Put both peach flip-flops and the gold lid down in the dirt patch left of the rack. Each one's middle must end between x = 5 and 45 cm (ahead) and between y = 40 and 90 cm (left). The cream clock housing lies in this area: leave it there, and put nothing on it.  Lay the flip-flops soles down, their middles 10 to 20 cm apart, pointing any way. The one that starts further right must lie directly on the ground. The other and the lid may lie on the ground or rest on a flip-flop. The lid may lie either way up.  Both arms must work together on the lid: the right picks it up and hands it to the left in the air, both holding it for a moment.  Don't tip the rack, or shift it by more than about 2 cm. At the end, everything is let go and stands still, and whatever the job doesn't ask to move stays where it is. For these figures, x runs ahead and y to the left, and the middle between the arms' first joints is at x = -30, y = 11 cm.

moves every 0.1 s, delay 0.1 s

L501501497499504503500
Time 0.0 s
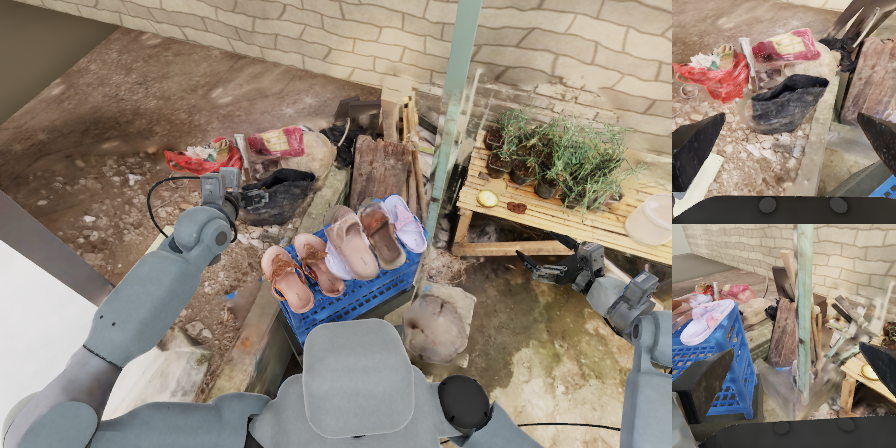C557 R604698365455528585589502546102e616712220 L436696406502561579600501496101e390655264

L503501494499507505500
L505500491499511507500
L506500489499514509500e502499489
L506501487498514509500e519485480
L502502486498514511500
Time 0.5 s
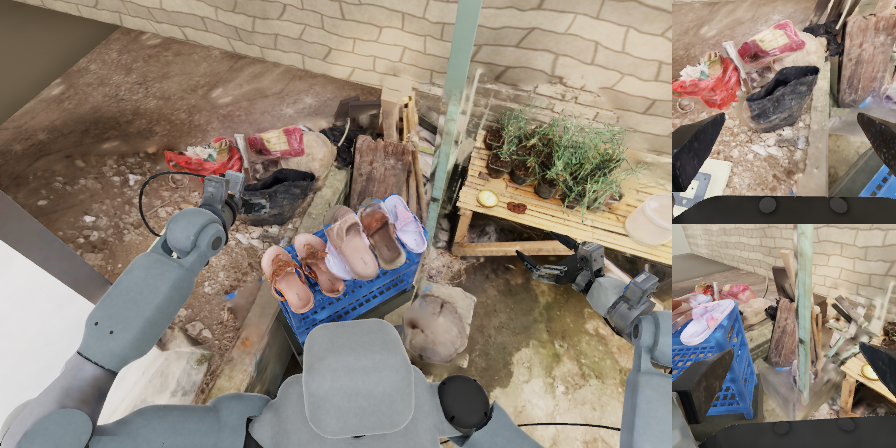C557 R604698365455528585589502546102e616712220 L439698402509564576596513477101e389656261

L500502487498514511500
L502503488497514510500e517489488
L502502488497514511500e514490491
L501501488498514511500
L504501488499514510500
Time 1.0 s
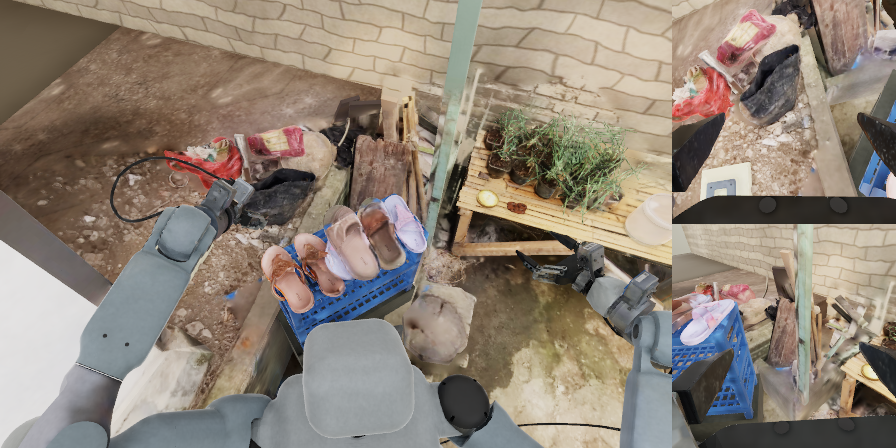C557 R604698365455528585589502546102e616712220 L441700394515571569582530451101e398650255

L506500488499515510500e516490493
L507499487498515510500e525484492
L501500488498514511500
L502500489498514510500
L504499488498514510500e521489497
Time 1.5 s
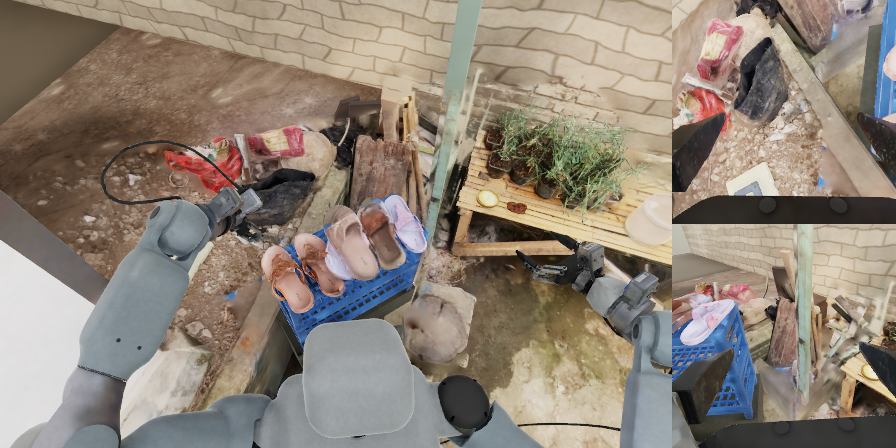C557 R604698365455528585589502546102e616712220 L444701387519577561558541430101e403647253

L505499488498515511500e523487497
L501499488498514512500
L503499489498514510500
L506499489498515510500
L506499488498516511500
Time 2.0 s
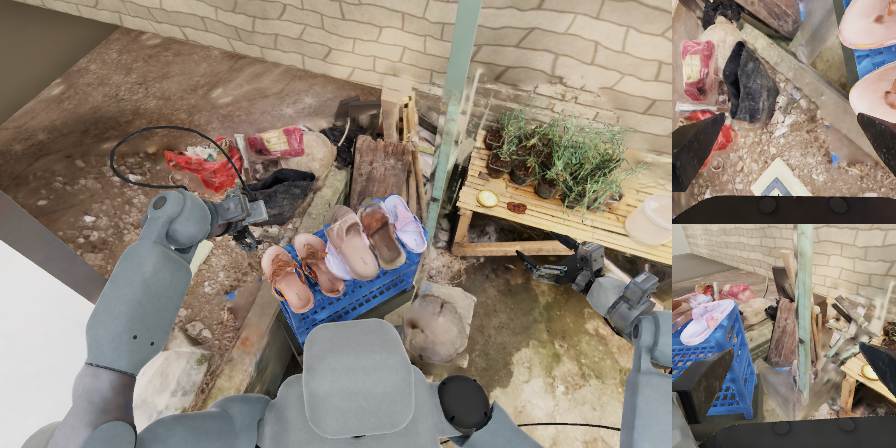C557 R604698365455528585589502546102e616712220 L447702380519583552527546416101e410644253

L506499488498516511500
L505499488498515511500
L505500488498515511500
L506501488498515511500
L506502489498515510500
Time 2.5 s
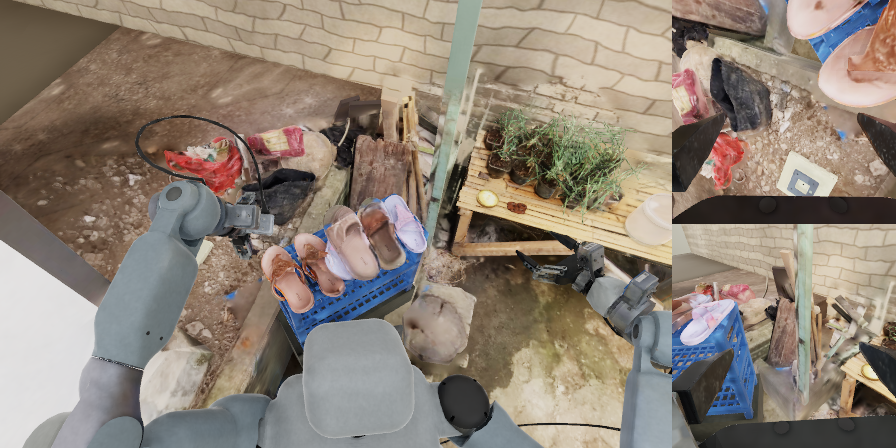C557 R604698365455528585589502546102e616712220 L449702372515589543493544410101e412642255

L506503489498516510500
L505504489498516511500e511495502
L505505489498515511500e514494501
L504505489498515511500
L505506488498515511500
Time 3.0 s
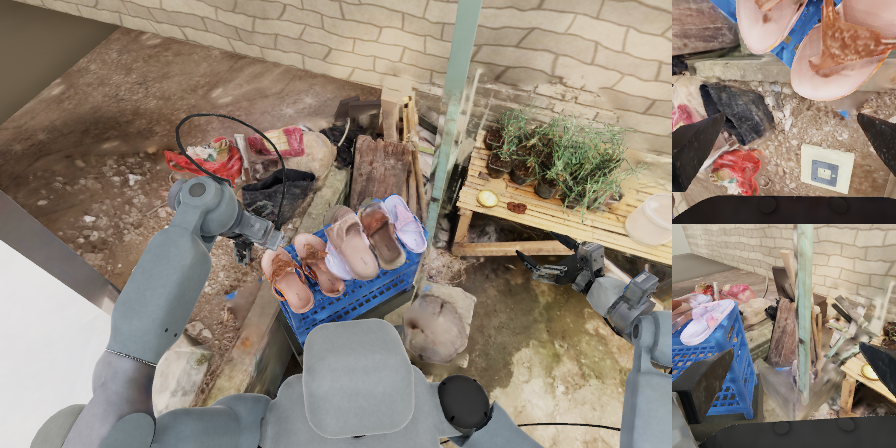C557 R604698365455528585589502546102e616712220 L451704366508593535460536415101e416640257

L505506489498514511500
L504504492498509507500e512496498
L503503494498507505500e512496497
L501503494499508506500
L501503493499508506500
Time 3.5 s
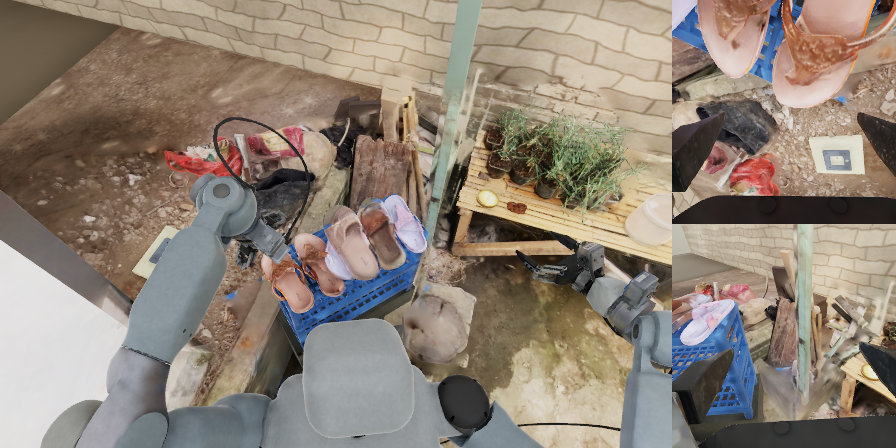C557 R604698365455528585589502546102e616712220 L452706362501595531438525425101e420638258

L502503494499506504500
L502503495499506505500
L502503493499508506500e509498498
L502503495499506504500e507498498
L500501498
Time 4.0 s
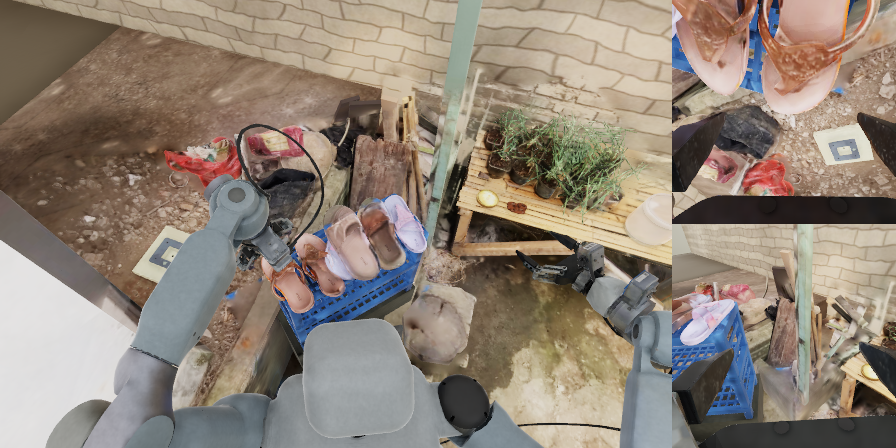C557 R604698365455528585589502546102e616712220 L453707359497596529429518432101e422638258

hold
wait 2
L498510502496498504494
L496520505493496508494
L498515504494497506495
L499513502496498504494
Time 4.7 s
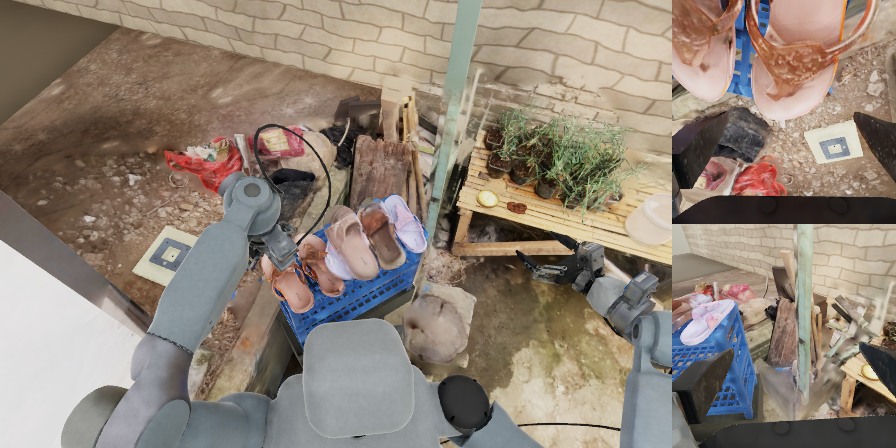C557 R604698365455528585589502546102e616712220 L452713360488597522429508430096e427636263

L500514503497498503495
L500516502497499503500
L499513502497499503500
L499507501e497501510
L499506501e492502507
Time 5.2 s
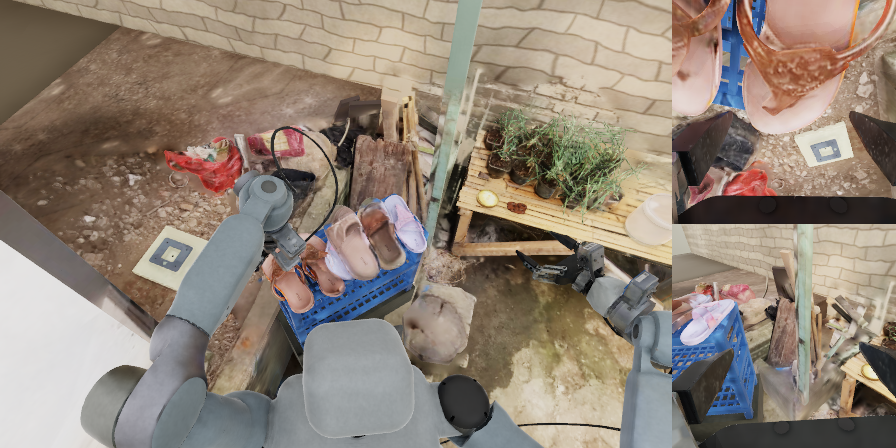C557 R604698365455528585589502546102e616712220 L451718361484597518431501428092e431635268

L501506500
L501508500
L501508500
L500509500
L500507500
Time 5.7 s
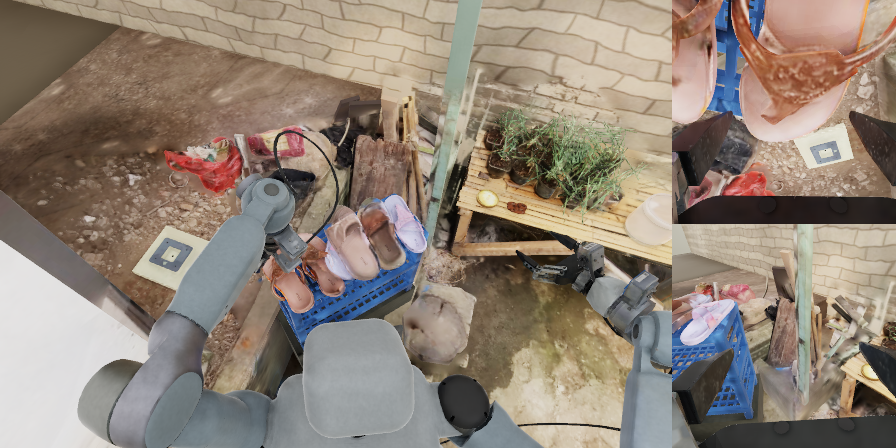C557 R604698365455528585589502546102e616712220 L452721361484597517431501428092e429635269

L500504499499499500460
L499501500500499501460e495501504
L499500500500500500460e495501503
L500500500500500500460
L501501500500500500460
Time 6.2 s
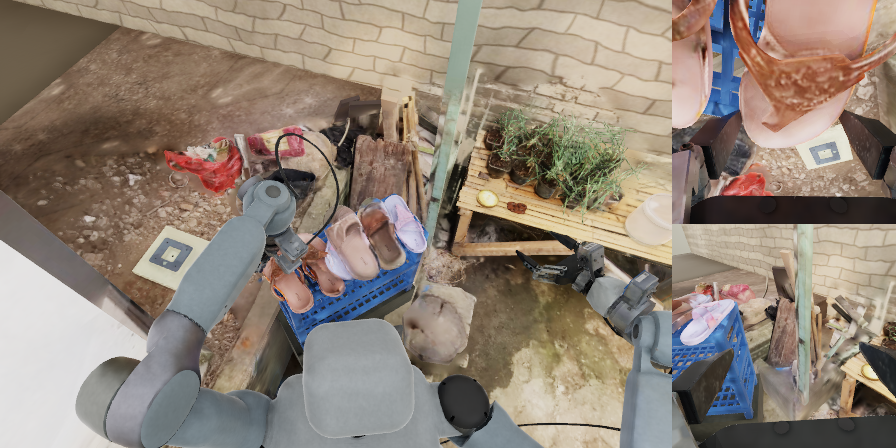C557 R604698365455528585589502546102e616712220 L451722361483597517431501428076e428635270

L501500500500500500460
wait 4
L501490500501500498490
L501479500502500497490
L499468504505501495490
L498465506507501493490
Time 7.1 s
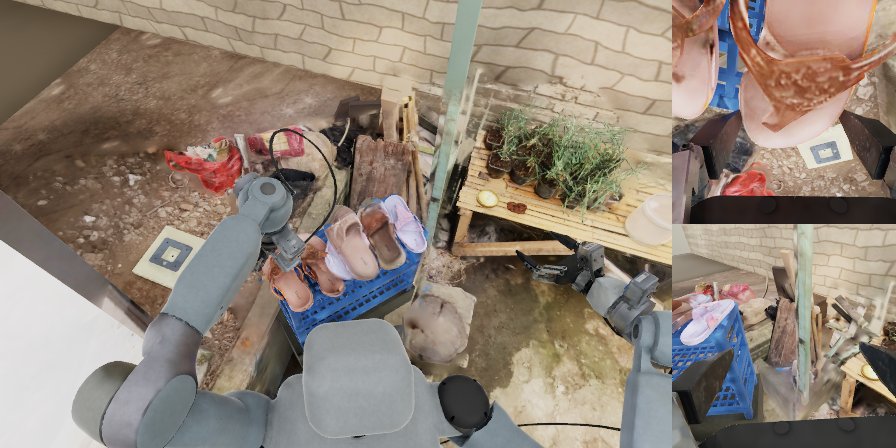C557 R604698365455528585589502546102e616712220 L451717361485597519431503428076e427636269

L491471513507498493490
L485478520506495494490
L479488527503493497490e504499509
L477495530501492499490e510497518
L478498528500492500490
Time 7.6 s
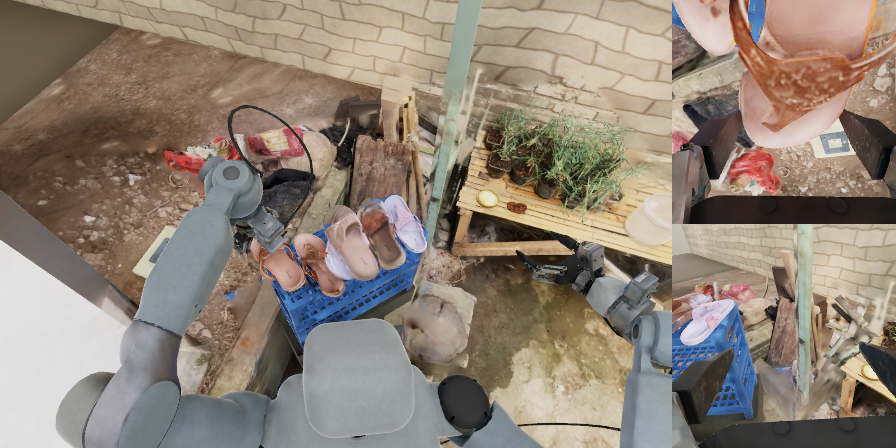C557 R604698365455528585589502546102e616712220 L445707369492596527436516425076e423637267

L478498528499492500490
L476499530499491500490
L475500531499491500490
L476499529499492500490
L479498526499492500490
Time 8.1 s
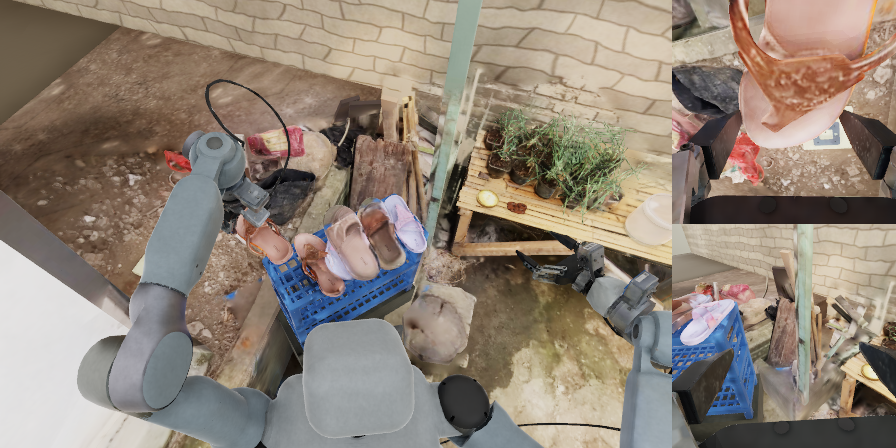C557 R604698365455528585589502546102e616712220 L433707384489597523448514416076e425637281

L483499521500493501490e507502520
L487499517500495501490e507502516
L492499511
L492499509500497500490
L492499508
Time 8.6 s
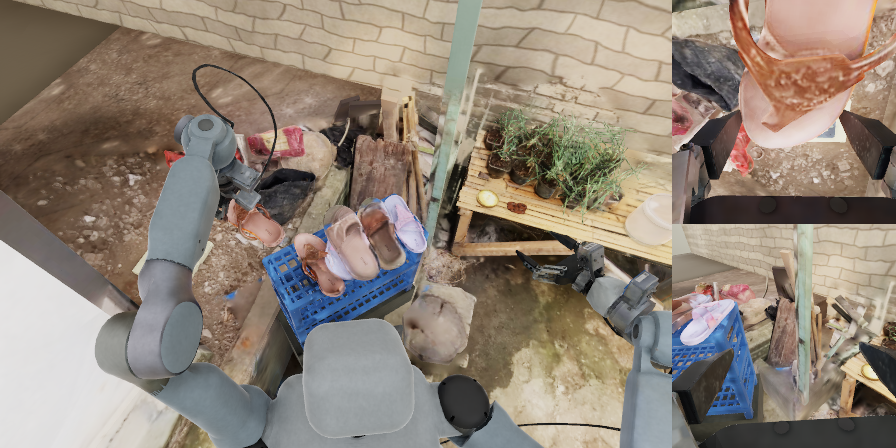C557 R604698365455528585589502546102e616712220 L428706391486597522454513412077e426638289

L492500508500497500490
L493500507
L494499506499498500490
L495499506
L494499507500498500490
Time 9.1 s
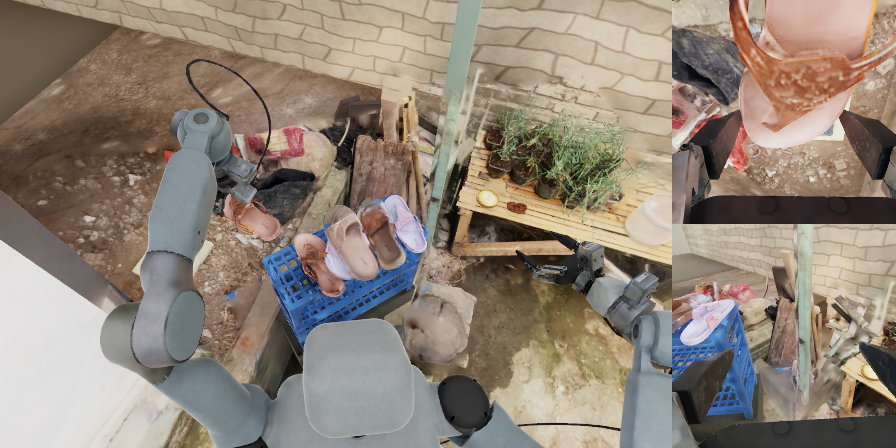C557 R604698365455528585589502546102e616712220 L425706394486597521457513410077e426639293

L495500504
L497500502
hold
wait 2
L498510504499497498490e500502506
L497541514497490494490e497508521
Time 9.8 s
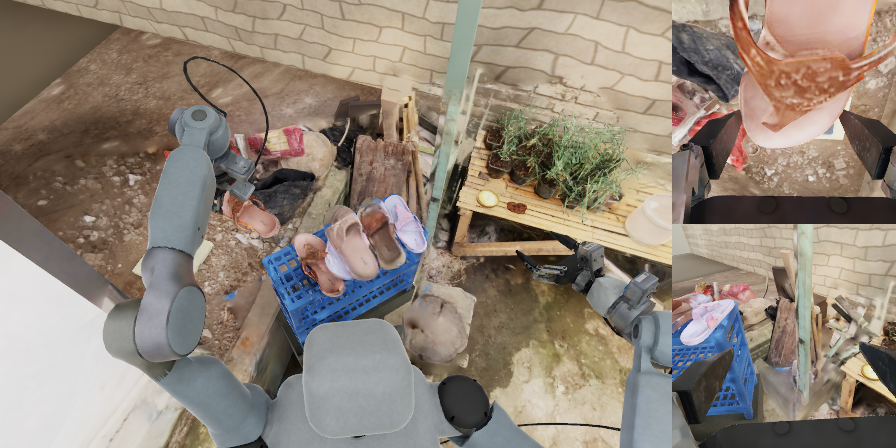C557 R604698365455528585589502546102e616712220 L424707396486597520459513410077e426641297

L490581525495481491490e494518540
L478618525493473490490e492528554
L462642516491467494490e491538561
L444653498489465500490e490546562
L463594490492480502490e494530537
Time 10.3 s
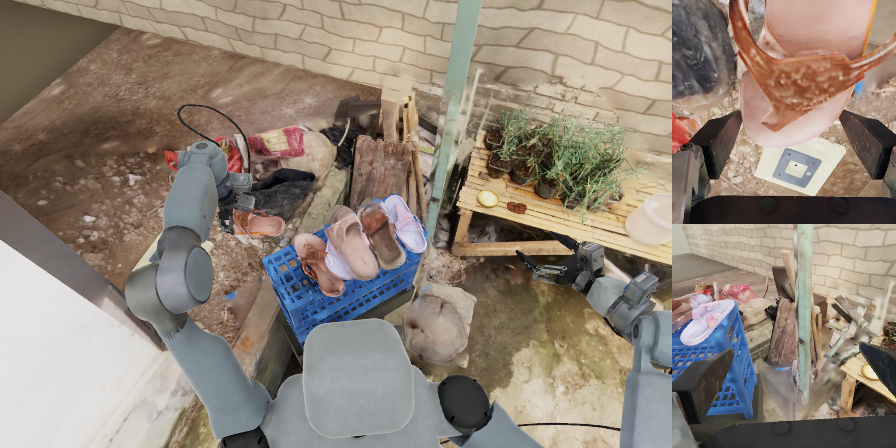C557 R604698365455528585589502546102e616712220 L414756408493599510504510401077e423652317

L457586478493481505490e494531531
L445593475495476510490e494537534
L436601453490478512490e493543535
L460562464493488508490e496528521
L484522486497496503490e499511508
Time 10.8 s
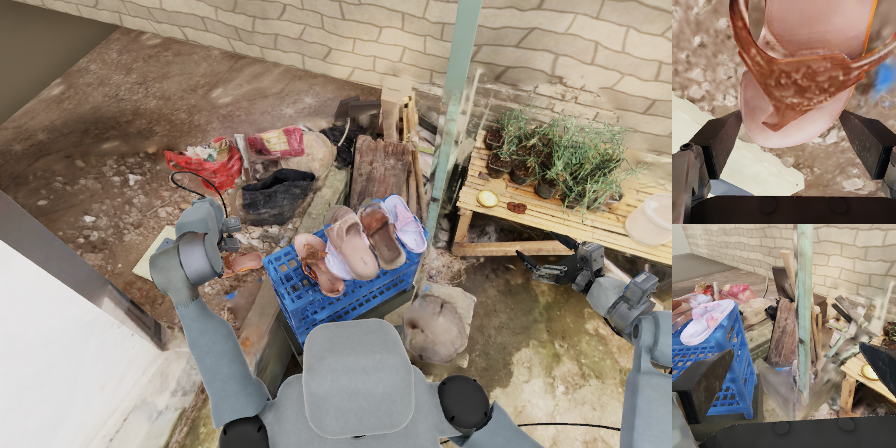C557 R604698365455528585589502546102e616712220 L390802395479598492540501408077e419669334

L497504497
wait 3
L500504500
L500509500
L500507500500500500522
L500503500500500500522
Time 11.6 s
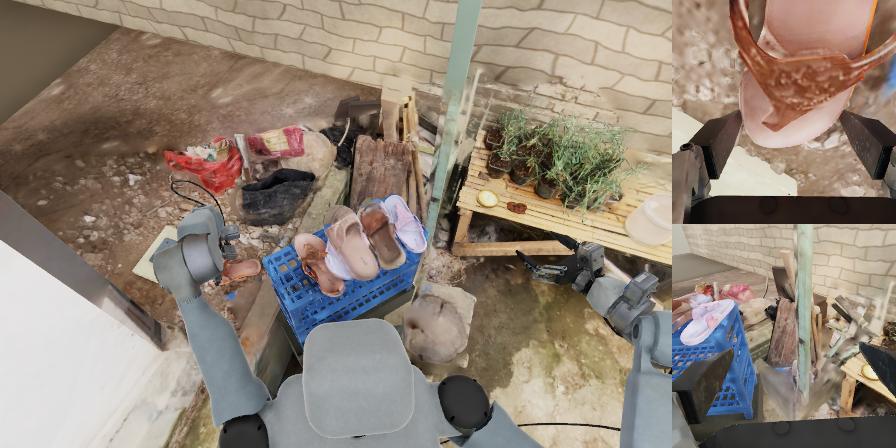C557 R604698365455528585589502546102e616712220 L387808393478597490542500409078e418673336

L500500501500500500519
L501501501500500500506
hold
Le495500498
Le495500498
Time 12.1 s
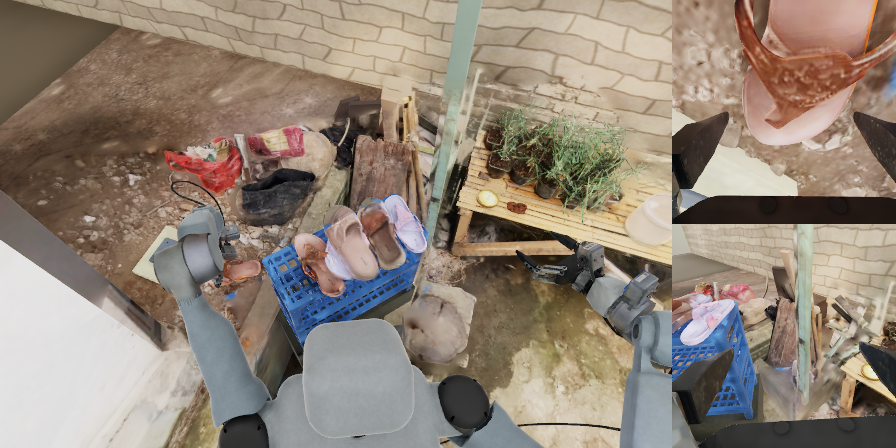C557 R604698365455528585589502546102e616712220 L387808393478597490542500409097e418672336

L502487500
L502474500
L504459503501503501500
L507453501501506501500
L512448501502510500500e499470471
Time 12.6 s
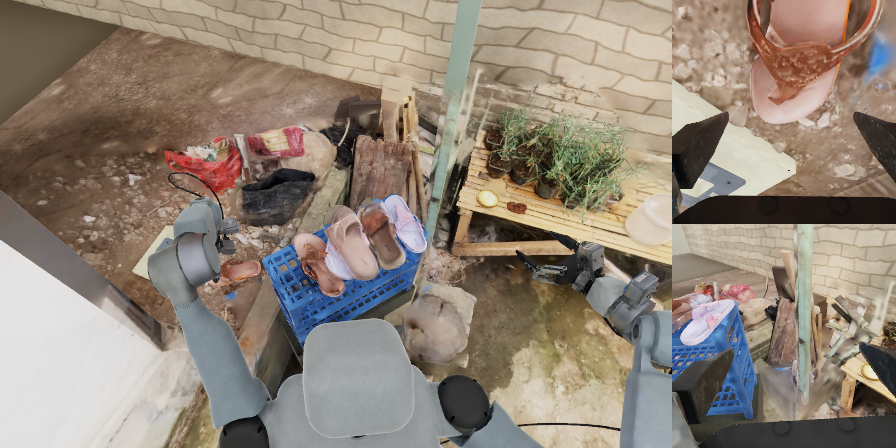C557 R604698365455528585589502546102e616712220 L389796394478597491540501408097e419667332

L515447501502513500500e496470468
L522448502502515499500
L523448502503517499500
L521447501503517500500
L521446500502517500500
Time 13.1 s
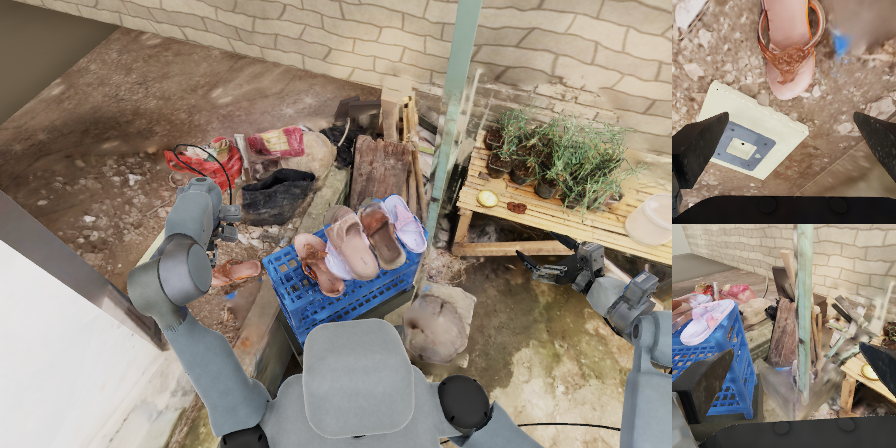C557 R604698365455528585589502546102e616712220 L397767394476597501512504401097e421652315

L522447502502517500500e493484469
L520447502503516500500e489488470
L523447503503517499500
L522446503503517500500
L522448502503516500500
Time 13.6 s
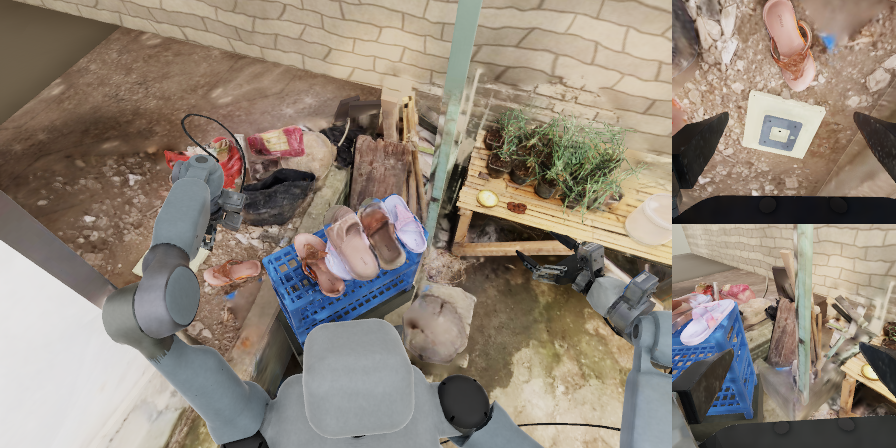C557 R604698365455528585589502546102e616712220 L406743394478597510485507401097e421644302

L523449499503516500500
L527453493503516500500
L531457487503516501500
L535463480503517501500
L538468475502517500500
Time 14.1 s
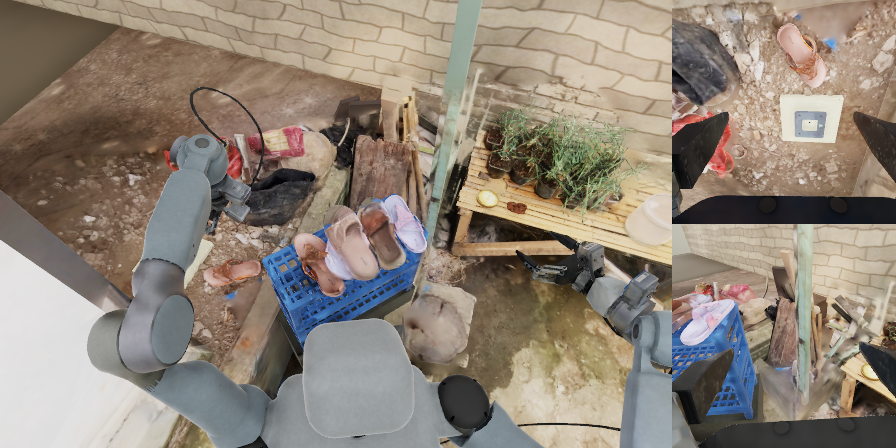C557 R604698365455528585589502546102e616712220 L421718389483596521454511412097e422639288

L538470472502516500500
L539471472502516500500
L535478474502515500500
L531485478502514500500
L525490481501512500500
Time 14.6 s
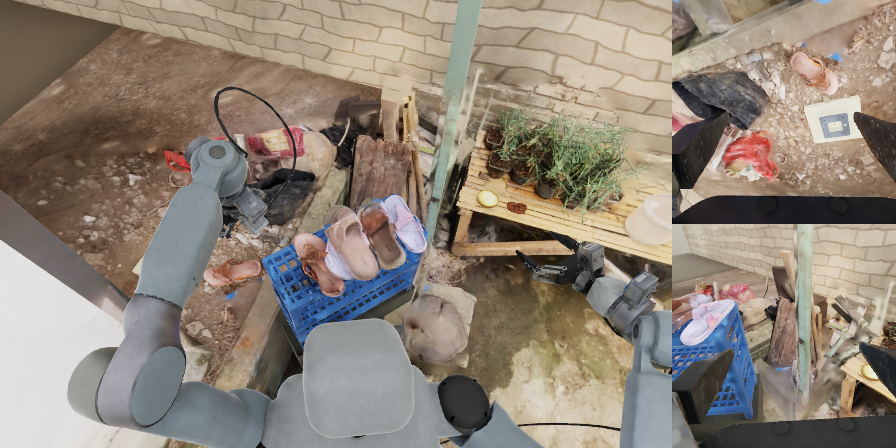C557 R604698365455528585589502546102e616712220 L437706378489595528434514426097e423637274

L526493480502512500500
L529497479502514500500
L525498482501512501500
L524500482501512501500
L528501479502515500500e485506489
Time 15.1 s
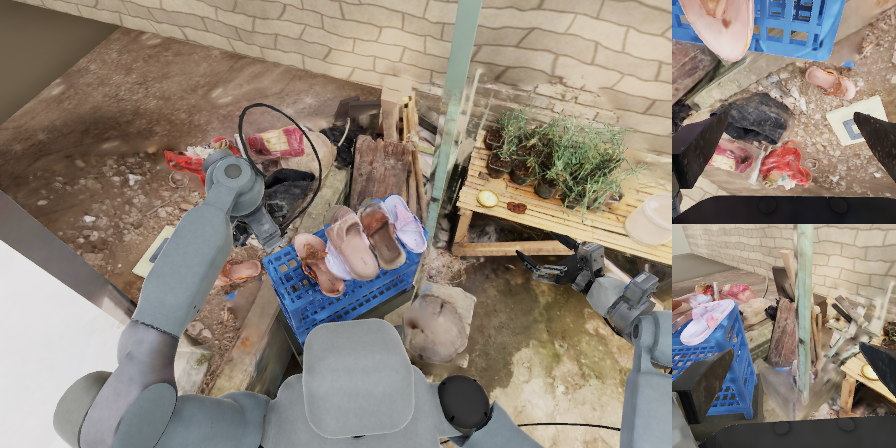C557 R604698365455528585589502546102e616712220 L451703368496595532419515444097e420638265

L524501482502513500500e484506492
L525501482502512500500
L528502480502514500500
L525502481501513500500
L524504481501511501500
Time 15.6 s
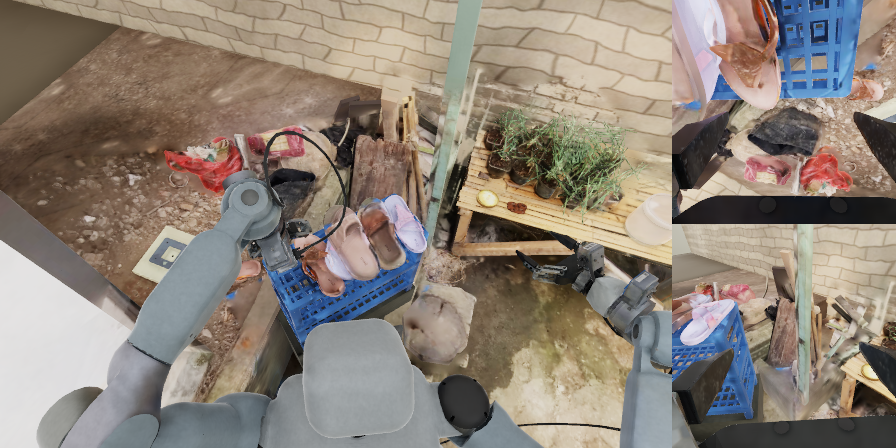C557 R604698365455528585589502546102e616712220 L462703360503593535409517463097e416640261

L528505479502512500500e486506501
L529506478502513500500e483507504
L527507480501512500500
L525508482501510501500
L520507484501509501500
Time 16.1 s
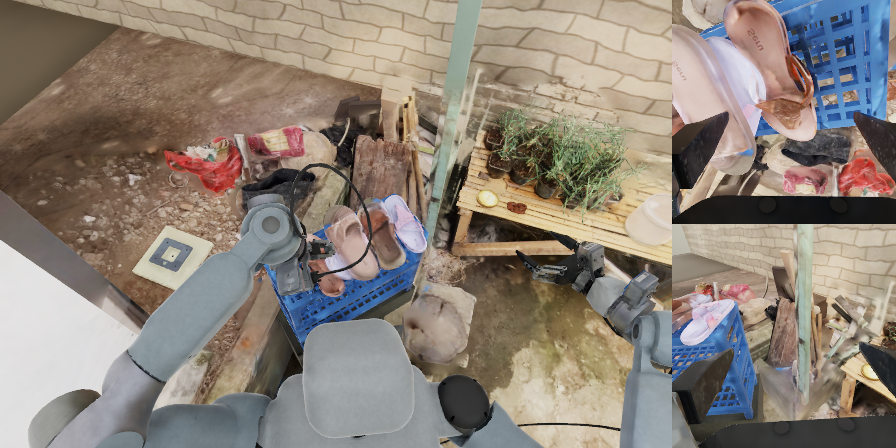C557 R604698365455528585589502546102e616712220 L475705352510593536403518482097e411642260

L516505487501507501500e489504510
L510503492501504500500e487505514
L509504493500504500500
L509504493500504501500
L509503494500504500500
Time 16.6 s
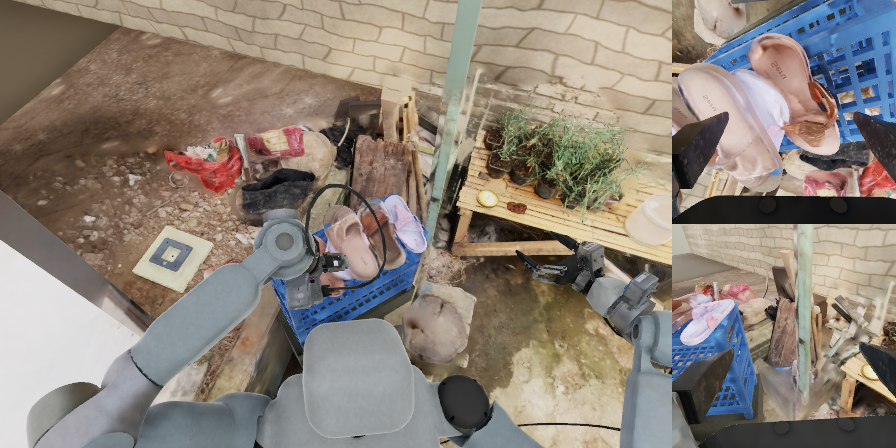C557 R604698365455528585589502546102e616712220 L482707347513592536402517492097e408643263

L507503495500503500500e493503509
L506503495500503500500e492504511
L507503495500503500500
L506502495501503501500
L505502496
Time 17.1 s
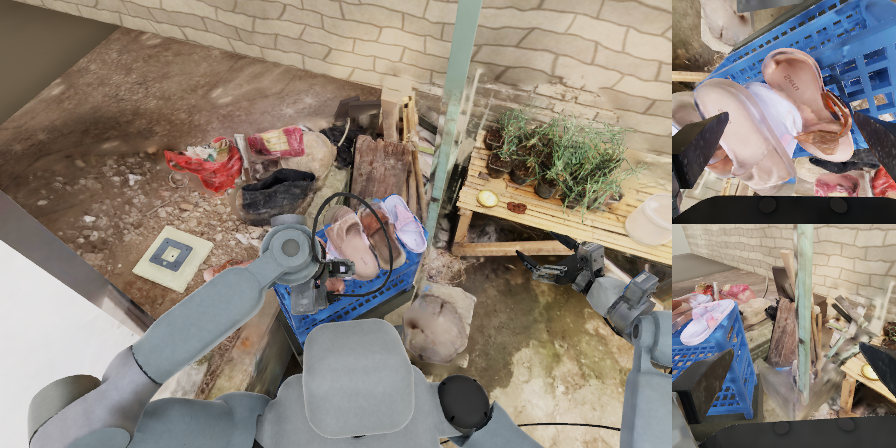C557 R604698365455528585589502546102e616712220 L485708345515592536402518497097e406644265

L503502498e496502506
Le495503506
hold
hold
hold
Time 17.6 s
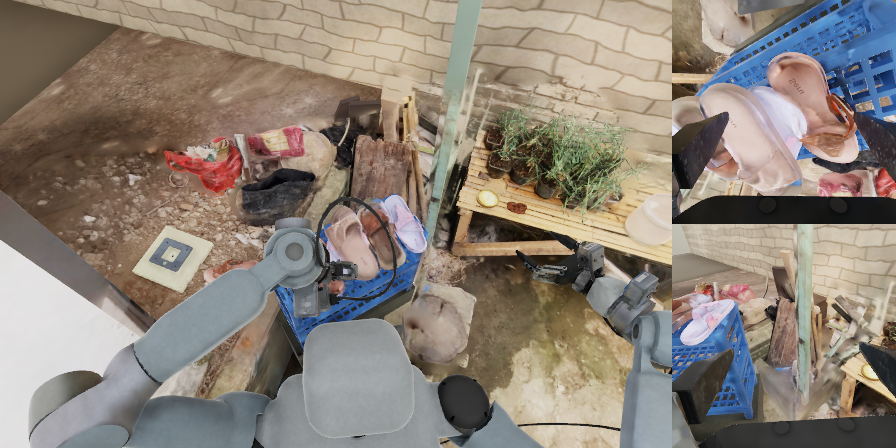C557 R604698365455528585589502546102e616712220 L486708344515592536401517498097e407644267

L499506499497499503495
L500512498494498507495
L502516499493498509486
L501517499493498509488
L501510499496498505492
L501509501498499503493
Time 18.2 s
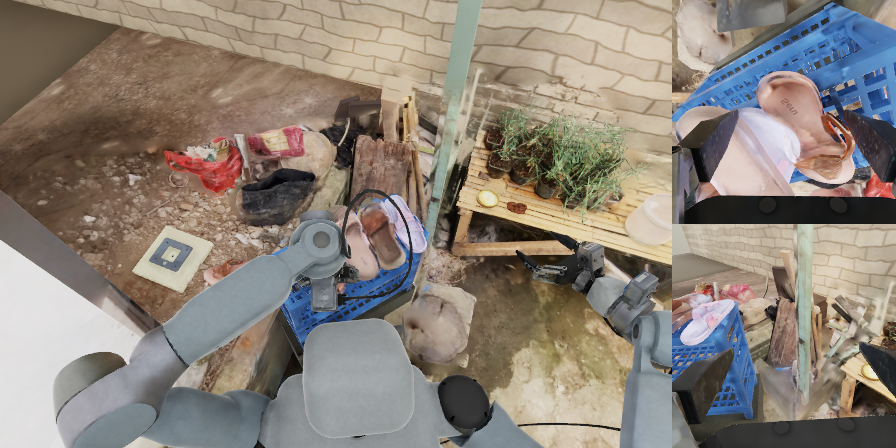C557 R604698365455528585589502546102e616712220 L486715343503596527400504494083e415640272

L501510501498499502495
L500511500498499502500
L500509500
L500508500
L500508500
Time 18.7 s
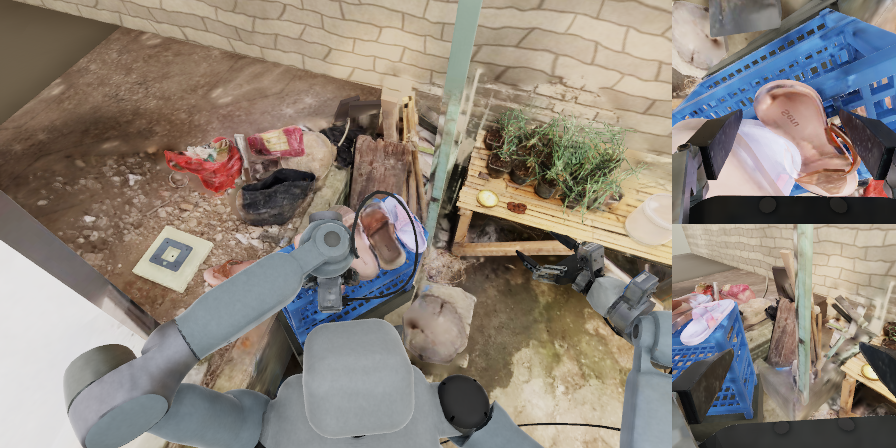C557 R604698365455528585589502546102e616712220 L487719343499597525400501493078e418639274

L500508500
L499509500e499501507
L499506500e499501507
L501503499499500500460
L502500500499500500460
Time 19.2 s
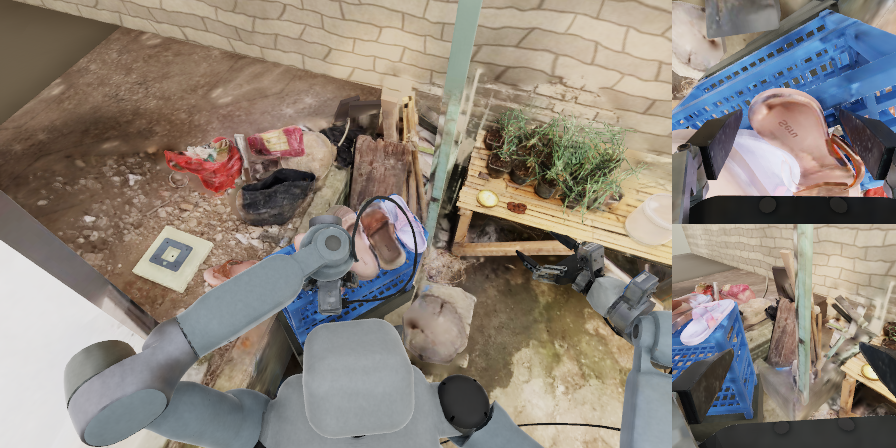C557 R604698365455528585589502546102e616712220 L486722343499597524400501493067e417639275

L501500500500500500460
L501500500500500500460
L501500500500500500460
L501500500500500500460
hold
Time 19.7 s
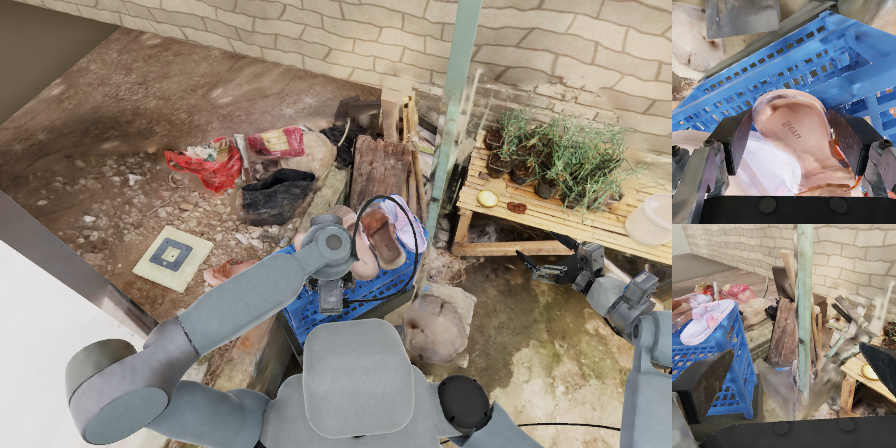C557 R604698365455528585589502546102e616712220 L486722343499597524400501492061e417639275

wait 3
L494498499
L487496497
L482489496501500499490
L481483496502501498490
L485476499504501495490
L488473501506501493490
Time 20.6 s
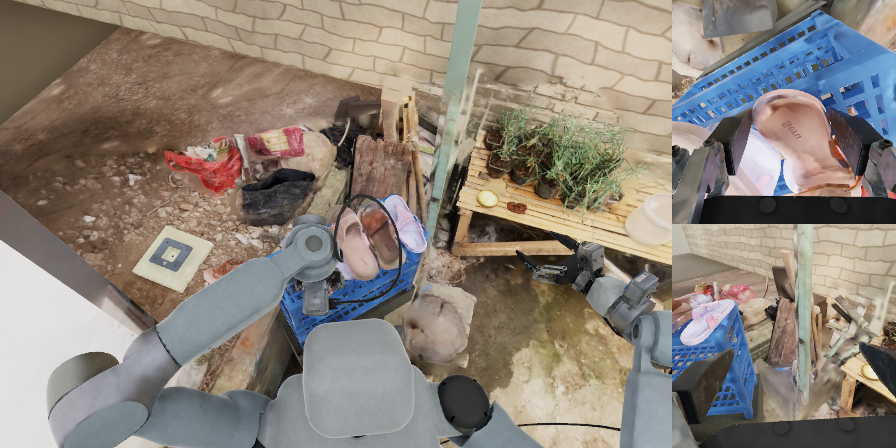C557 R604698365455528585589502546102e616712220 L480716341502596527400504493061e409643270

L487476504507499492490
L485480508507497491490
L479488511505492494490
L473493514503488496490
L468497516502485499490
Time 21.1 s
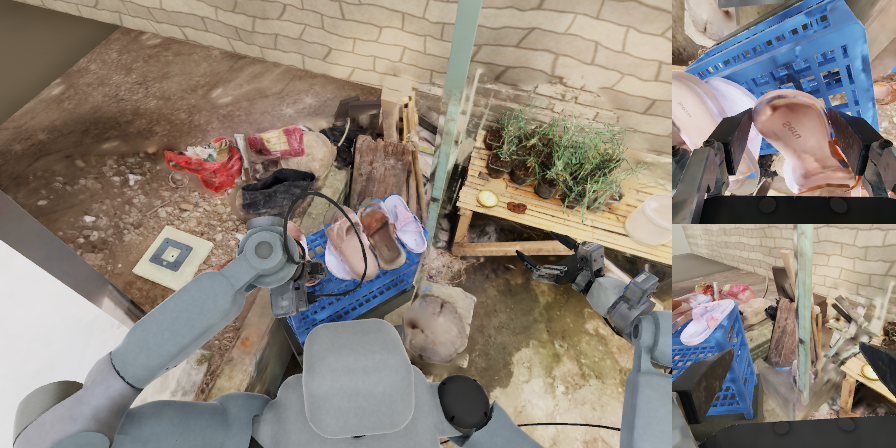C557 R604698365455528585589502546102e616712220 L472708345511592537402516487061e399649263

L466499517501483500490e507497483
L479499511500489500490e512494483
L478497512500488500490
L471498516500484500490
L477499512500489500490
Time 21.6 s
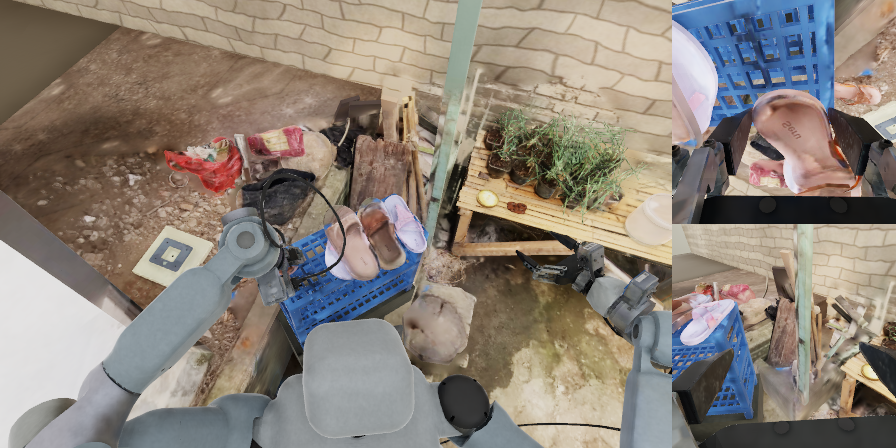C557 R604698365455528585589502546102e616712220 L458708352500592539410517460061e402647257

L477498511501489500490e516492485
L471498515501485500490e524488483
L476498511500488500490
L477498512500488500490
L471498515500485500490e522490495
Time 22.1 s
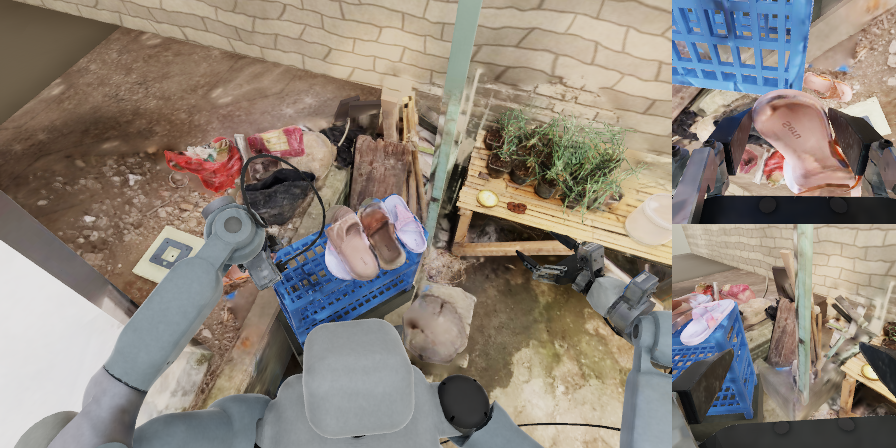C557 R604698365455528585589502546102e616712220 L448707356493592539418517445061e408644254

L477499511500489500490e524490492
L476498511501488500490
L471498515501484500490
L477499511500489500490e520492502
L477499511499489500490e523491503
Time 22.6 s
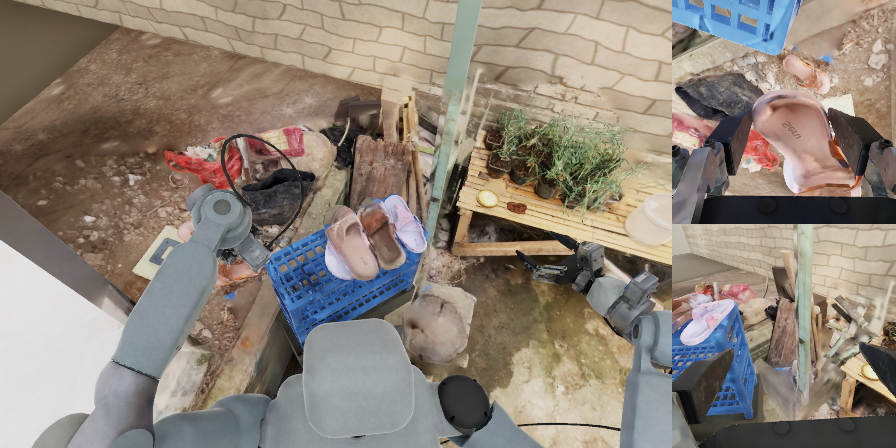C557 R604698365455528585589502546102e616712220 L435707362484592536434517427061e417640255

L470498515500484500490
L476499512500488500490
L477500511500489500490
L474498513500486500490
L477499510500489500490e510496512
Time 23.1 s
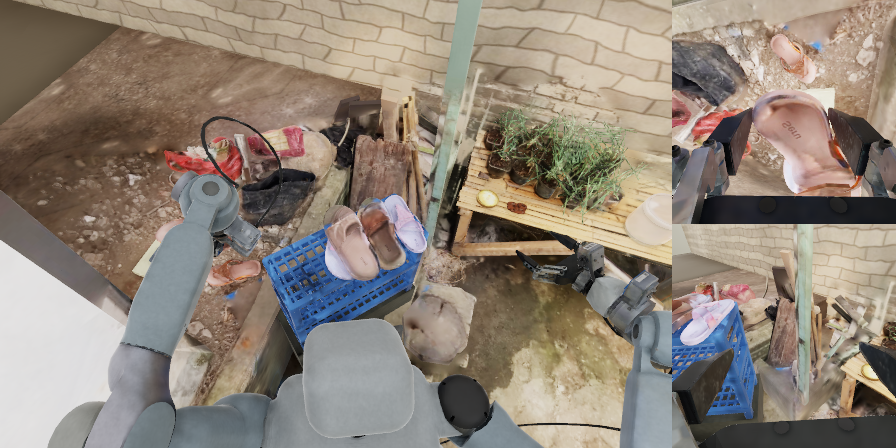C557 R604698365455528585589502546102e616712220 L425707368477592532451517415061e423637259

L482499509500491500490
L482499509500490500490
L482500508500491500490
L486499506500493500490
L491499504500496500490
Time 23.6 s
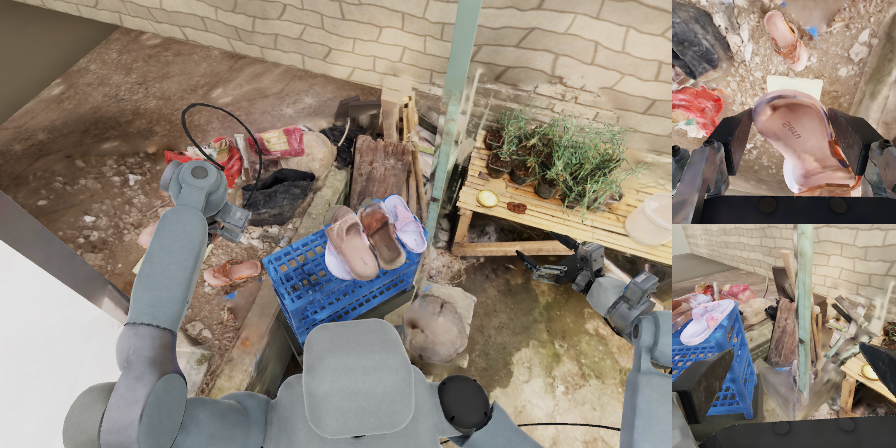C557 R604698365455528585589502546102e616712220 L416707372472592528466518408061e426636264

L493500503500497500490
L492500503500496500490
L491499504500496500490
L492499503500496500490
L492500503500496500490
